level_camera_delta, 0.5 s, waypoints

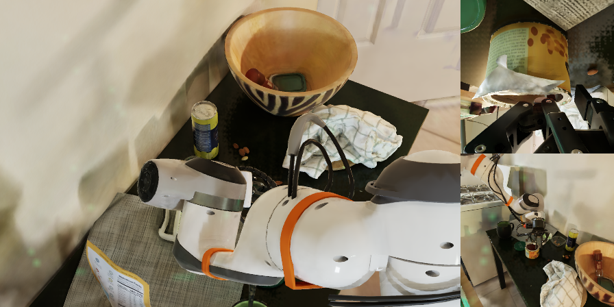R 87 991 676, 65 67 36, -49 1 87, 29. Camera 1049, 0 78 62, 100 0 0

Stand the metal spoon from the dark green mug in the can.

R483420447484506511507
